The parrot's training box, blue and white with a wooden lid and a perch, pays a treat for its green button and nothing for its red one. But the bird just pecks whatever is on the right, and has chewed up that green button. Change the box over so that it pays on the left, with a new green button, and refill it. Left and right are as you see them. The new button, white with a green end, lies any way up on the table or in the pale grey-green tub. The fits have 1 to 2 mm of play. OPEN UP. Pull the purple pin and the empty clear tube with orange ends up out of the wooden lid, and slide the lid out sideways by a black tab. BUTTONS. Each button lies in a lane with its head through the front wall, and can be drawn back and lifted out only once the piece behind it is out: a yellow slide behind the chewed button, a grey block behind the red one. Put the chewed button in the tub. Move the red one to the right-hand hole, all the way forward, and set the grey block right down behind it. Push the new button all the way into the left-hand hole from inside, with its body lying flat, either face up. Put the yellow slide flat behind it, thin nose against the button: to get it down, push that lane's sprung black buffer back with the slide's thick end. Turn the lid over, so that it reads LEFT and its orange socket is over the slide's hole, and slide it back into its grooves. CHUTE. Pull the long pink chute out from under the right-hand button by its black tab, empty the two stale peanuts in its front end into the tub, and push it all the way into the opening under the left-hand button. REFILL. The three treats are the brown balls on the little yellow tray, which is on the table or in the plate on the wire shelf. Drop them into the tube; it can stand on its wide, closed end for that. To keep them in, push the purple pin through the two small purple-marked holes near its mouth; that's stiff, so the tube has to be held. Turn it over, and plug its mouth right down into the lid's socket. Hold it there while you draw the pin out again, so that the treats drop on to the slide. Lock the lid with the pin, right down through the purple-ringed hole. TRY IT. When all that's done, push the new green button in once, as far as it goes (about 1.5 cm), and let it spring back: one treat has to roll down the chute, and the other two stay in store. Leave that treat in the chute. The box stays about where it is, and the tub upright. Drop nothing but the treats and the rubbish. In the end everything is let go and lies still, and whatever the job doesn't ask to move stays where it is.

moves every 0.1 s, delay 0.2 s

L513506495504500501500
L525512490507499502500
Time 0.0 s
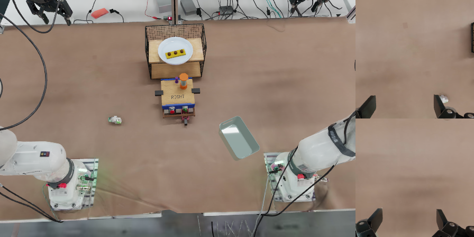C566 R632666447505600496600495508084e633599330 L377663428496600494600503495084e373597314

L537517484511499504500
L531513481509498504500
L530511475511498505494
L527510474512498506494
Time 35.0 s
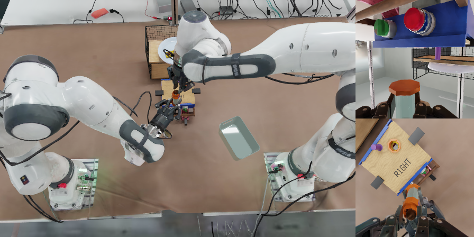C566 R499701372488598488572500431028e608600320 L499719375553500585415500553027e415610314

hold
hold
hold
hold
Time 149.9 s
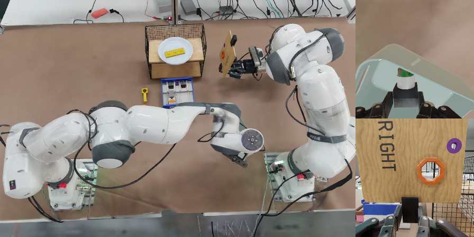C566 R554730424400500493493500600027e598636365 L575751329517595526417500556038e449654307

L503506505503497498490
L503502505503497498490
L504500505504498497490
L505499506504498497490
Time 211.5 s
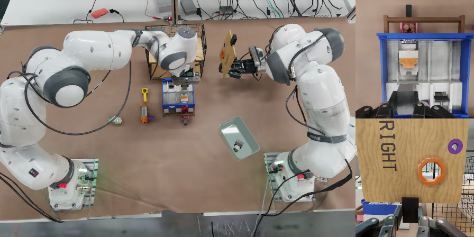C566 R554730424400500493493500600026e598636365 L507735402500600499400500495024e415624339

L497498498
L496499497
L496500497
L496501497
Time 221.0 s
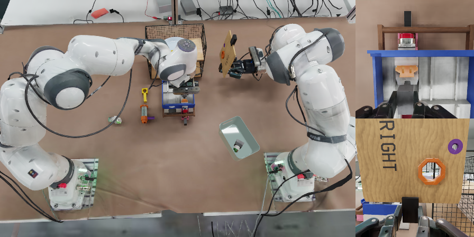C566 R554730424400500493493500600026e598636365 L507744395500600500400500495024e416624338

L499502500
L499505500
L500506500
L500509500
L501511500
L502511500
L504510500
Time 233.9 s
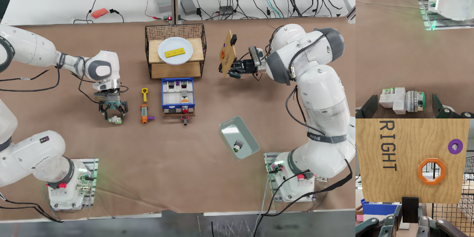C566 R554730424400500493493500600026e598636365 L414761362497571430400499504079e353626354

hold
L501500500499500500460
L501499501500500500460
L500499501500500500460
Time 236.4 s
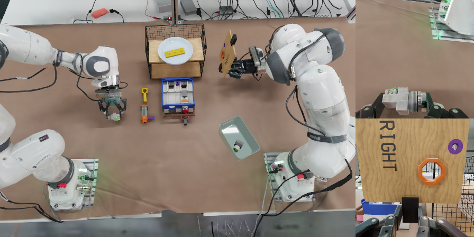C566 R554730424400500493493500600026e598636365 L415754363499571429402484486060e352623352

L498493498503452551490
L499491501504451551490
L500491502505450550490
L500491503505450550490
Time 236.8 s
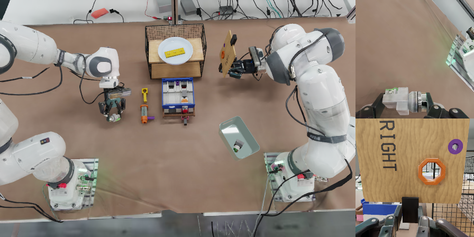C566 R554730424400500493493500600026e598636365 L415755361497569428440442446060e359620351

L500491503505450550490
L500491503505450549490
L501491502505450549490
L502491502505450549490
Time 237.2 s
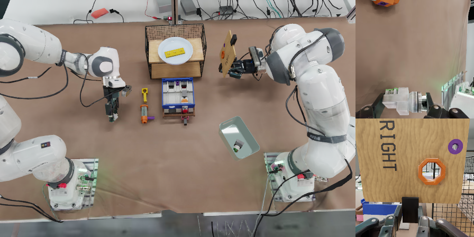C566 R554730424400500493493500600026e598636365 L414755361497570428509429430060e367617349

L502491502505450549490
L503491502505449549490
L503490502505449548490
L495487511506466539490
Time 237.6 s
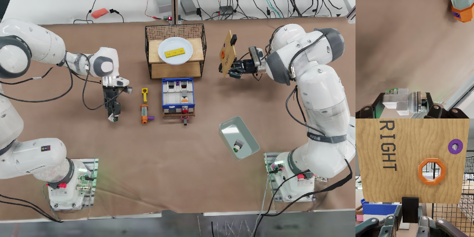C566 R554730424400500493493500600026e598636365 L414755361496570429573453450060e372616348

L488483519506482531490
L487491521504493521490
L487501521504499515490
L489506515503501509490
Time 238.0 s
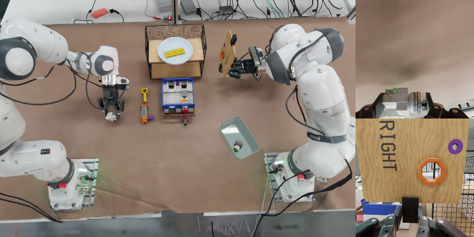C566 R554730424400500493493500600026e598636365 L412754364492570429597489479060e376615347

L493512509501501506490
L495515506500500504490
L497518505
L498515506
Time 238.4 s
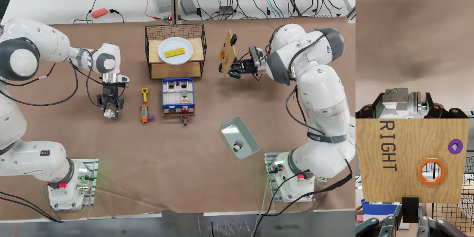C566 R554730424400500493493500600026e598636365 L410754367486571431598498478060e378616347

L499515506
L500514507
L500514507
L500515507
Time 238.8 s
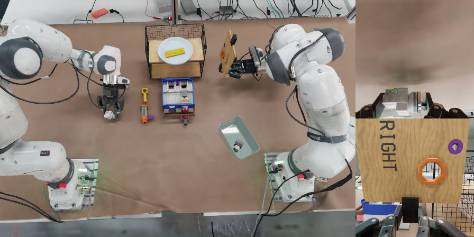C566 R554730424400500493493500600026e598636365 L409757366486570430598498479060e378618350

L499515507
L499512507
L499510507
L499507507
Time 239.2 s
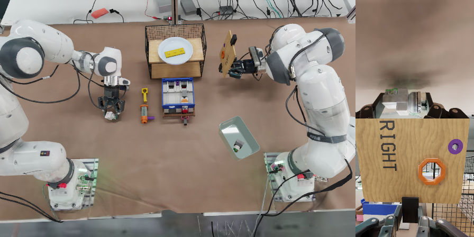C566 R554730424400500493493500600026e598636365 L409760366486570430598498479060e378619351

L499506507
L499505507
L498505507
L499505505
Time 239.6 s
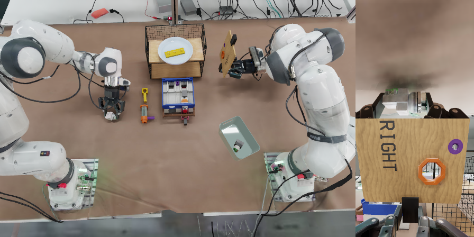C566 R554730424400500493493500600026e598636365 L409761367486570430598498479060e378620352

L500504503
L500502501500500500519
L500501501500500500519
L499500500500500500519
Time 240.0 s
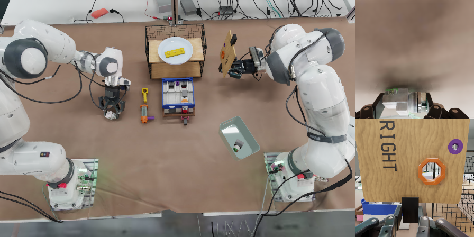C566 R554730424400500493493500600026e598636365 L409762368485571431598500478060e379620352

L499499500500500500515
hold
hold
hold
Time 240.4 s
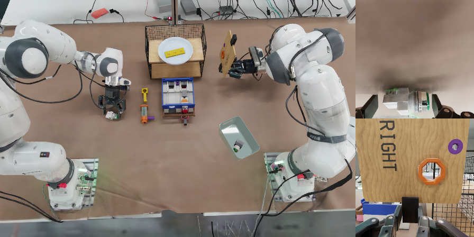C566 R554730424400500493493500600026e598636365 L409762368485571431598500478079e379621352

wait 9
L504481515
L507463530
L507461530503505494500
L507466523506510488500
L504474510508515483495
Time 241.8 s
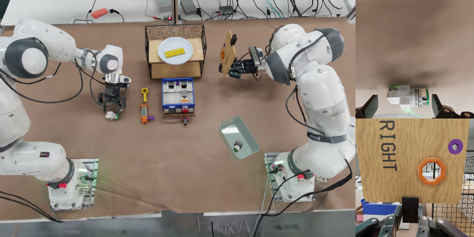C566 R554730424400500493493500600026e598636365 L410759372484571431598501478079e379620352

L500480500509518481495
L497485495511520481492
L495486492512521482500
L493486491512522483495
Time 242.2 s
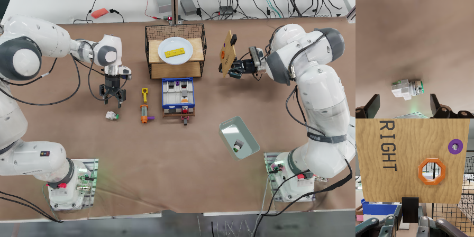C566 R554730424400500493493500600026e598636365 L412752379487578439593489466074e378615347

L493485491513522483500
L493485492513523484495
L493485491512523485500
L493485491512523486494
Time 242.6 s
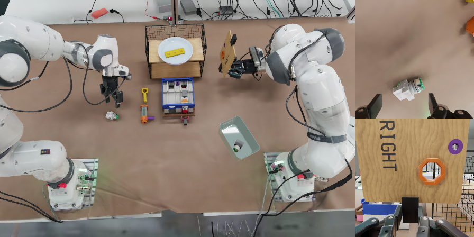C566 R554730424400500493493500600026e598636365 L412750379489586451581479446069e377608338

L494485490512523486500
L494485490512523486495
L494485489511523486500
L493485488511523488495
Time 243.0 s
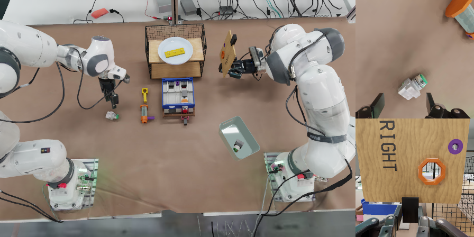C566 R554730424400500493493500600026e598636365 L411747379490593464563478425063e378602328

L493486488511523489500
L492488487511524490500
L492489487511525490500
L490491487511525491500
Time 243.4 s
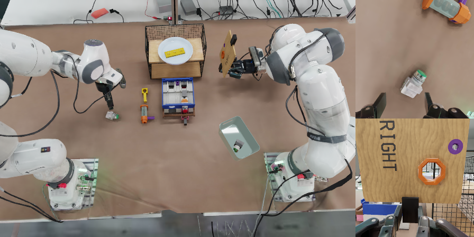C566 R554730424400500493493500600026e598636365 L410745378493597475540480411058e380598317

L490492488511525492500
L490493488511525493500
L492494488511526494500
L493495489511526494500
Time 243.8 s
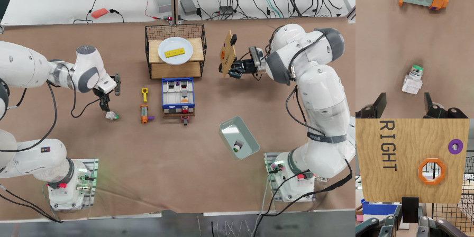C566 R554730424400500493493500600026e598636365 L408744375496599485514486402058e382596307

L493496490511526495500
L493501491509519496500
L493505493507511497500
L495507495505506498500
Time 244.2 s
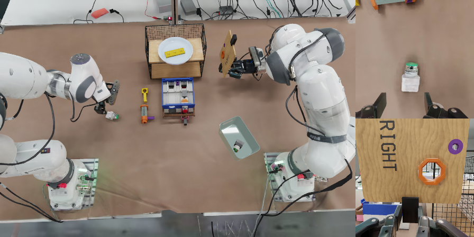C566 R554730424400500493493500600026e598636365 L407745373498600494487494401058e383595300

L496508497503503498500
L498508497502503498500
L499509498502503498500
L500511498501503498500
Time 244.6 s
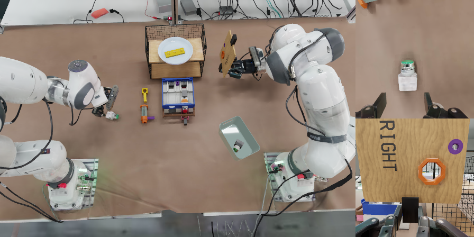C566 R554730424400500493493500600026e598636365 L405747371498600498481498402058e383595299

L500513498501503498500
L500512498500503498500
L500510499
L500507500
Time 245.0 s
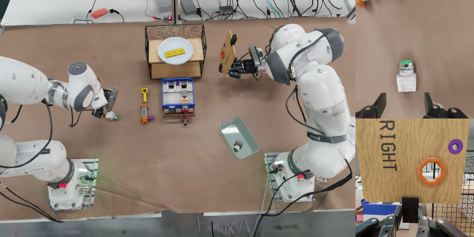C566 R554730424400500493493500600026e598636365 L405749371499600499480499402058e383595300

L499505501
L499503502
L499503502
L498503501
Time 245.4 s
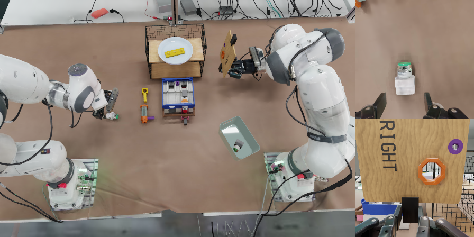C566 R554730424400500493493500600026e598636365 L405750370499600499479499402058e383595302

L498503501
L498502500
hold
hold
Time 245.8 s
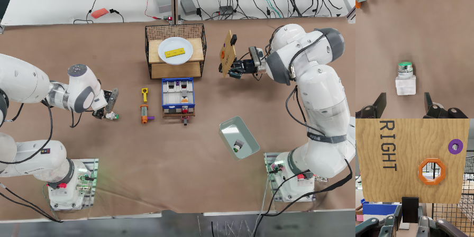C566 R554730424400500493493500600026e598636365 L405751371500600499478499403058e383595303

hold
hold
L500502501501497501500
L501504502501495501500
L502506501501495500500
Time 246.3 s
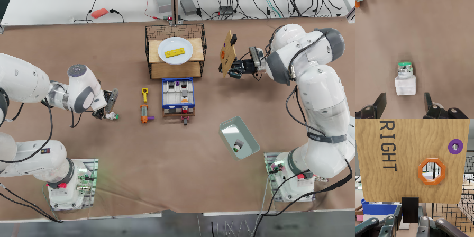C566 R554730424400500493493500600026e598636365 L405751371500600499477499403058e382595304

L503508500500496500500
L504513499499496500500
L504516498499496500500
L505517498499496499500
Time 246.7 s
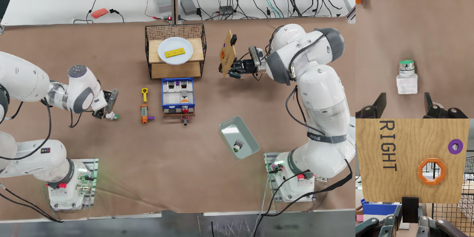C566 R554730424400500493493500600026e598636365 L404753371499600500478500402058e382596306

L506513499499497499500
L506511499499497499500
L506509501500497500500
L505508502500496500500
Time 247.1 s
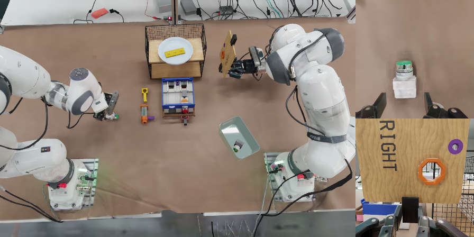C566 R554730424400500493493500600026e598636365 L404757371500600500479500402058e380597312

L504509503500496500500
L504510504500496499500
L504508504500496499500
L505505504499496499500
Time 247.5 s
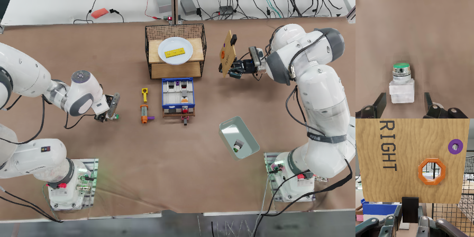C566 R554730424400500493493500600026e598636365 L404759370499600500478500402058e379598316

L506502504499497500500
L507500505500497500500
L506499505500497500500
L505499505500497500500
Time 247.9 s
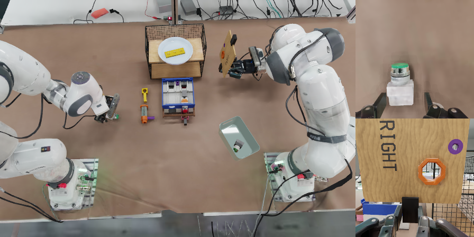C566 R554730424400500493493500600026e598636365 L404761370500600500479500402058e378599319

L505499504
L504500502500498500460
L502501500499499501460
L500501499499499501460
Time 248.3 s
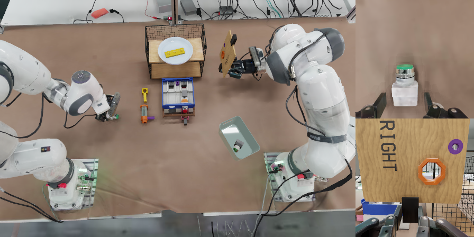C566 R554730424400500493493500600026e598636365 L405761371500600501481501402058e378599319

L498500499499500501460
L498500500500500501462
L498500500500500500462
L498500500500500500462
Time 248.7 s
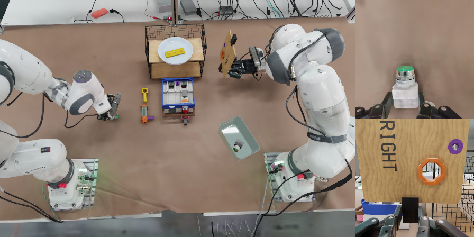C566 R554730424400500493493500600026e598636365 L406761371500600500482500402039e378599320

hold
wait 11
L500477500500502500490
L501453500500504500490
L506431501501513501490e523484393
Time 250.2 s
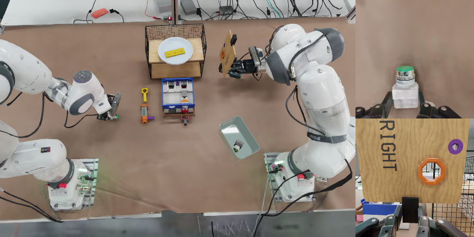C566 R554730424400500493493500600026e598636365 L406761371500600500482500402039e378599318

L511412503504521502490e521486371
L511422503507518503490
L520424502508519503490
L526430500506522502490
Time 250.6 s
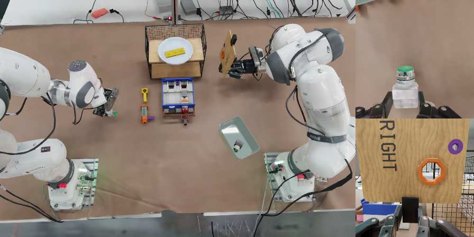C566 R554730424400500493493500600026e598636365 L407749372503600494472495404039e382596305

L536443502504522500490
L544453505503521499490
L549462506502519498490
L538475503501514499490
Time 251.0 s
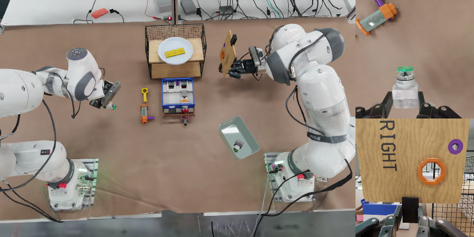C566 R554730424400500493493500600026e598636365 L412731374498600499452498412039e385595284

L540481504501514499490
L544486504501516500490
L552489506500518501490
L544493504500515501490
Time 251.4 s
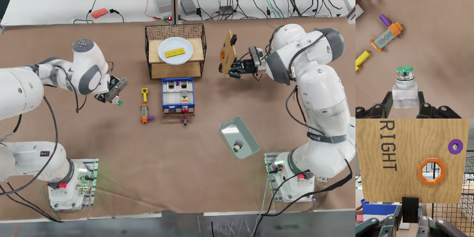C566 R554730424400500493493500600026e598636365 L422723376500600501440501420039e385595282

L547496506499515501490
L549498507499516501490
L554498508499518501490
L546498506499515500490
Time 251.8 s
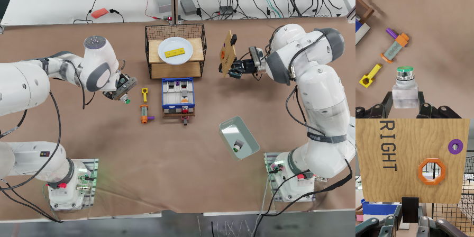C566 R554730424400500493493500600026e598636365 L433721378500600501430501429039e385595287

L548498506499515500490
L549499507500516500490
L555498507500518500490
L547498504500515500490
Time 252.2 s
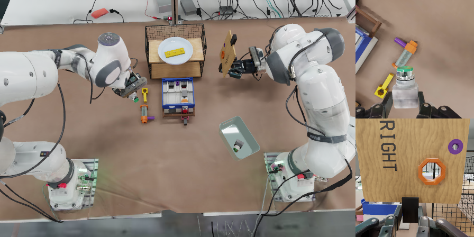C566 R554730424400500493493500600026e598636365 L444721381500600501421500439039e386595296

L550499504500515500490
L551499505500516501490
L557499506500518501490
L549499503499514500490
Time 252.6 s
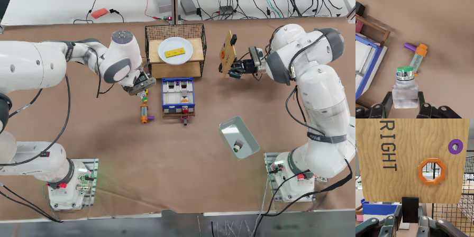C566 R554730424400500493493500600026e598636365 L454721384500600501413500452039e387596306

L552501503499513500490
L553502505500514500490
L559502505500517500490
L550501502500513500490
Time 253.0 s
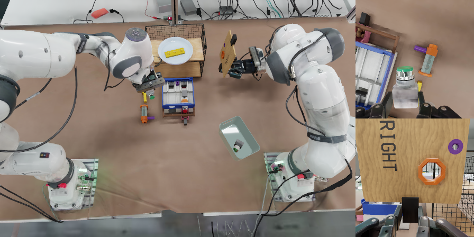C566 R554730424400500493493500600026e598636365 L465722387499600501406500465039e388599316

L550507502500514500490
L550513504500516500490
L551517505501517500490
L546527504500516500490
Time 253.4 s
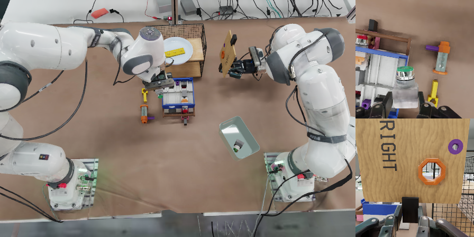C566 R554730424400500493493500600026e598636365 L477724390499600501402500478039e390604327

L539532502500513500490
L530529500500510500490e522523522
L524517500501507500490
L520505500503505499490
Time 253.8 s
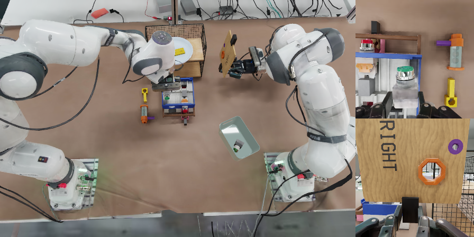C566 R554730424400500493493500600026e598636365 L485732391499600500400499491039e394610336

L518496500504504499490
L517492499504503498490
L516500498504503499490
L515507497504503499490
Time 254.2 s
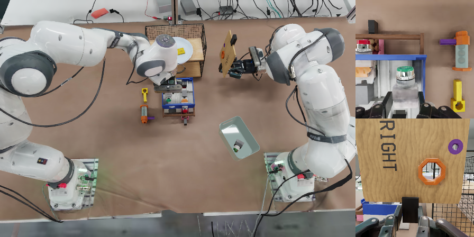C566 R554730424400500493493500600026e598636365 L487736392499600498400498494039e397614340

L513513496503502499490
L512513497
L510514497
L510512497
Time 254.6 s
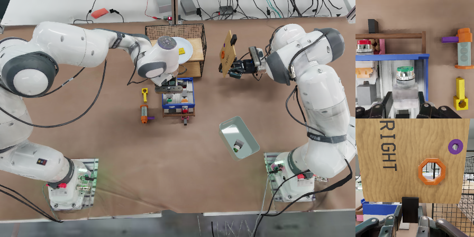C566 R554730424400500493493500600026e598636365 L488738392498600500400498496039e398614340

L510511497
L510510497
L510510496
L511510496
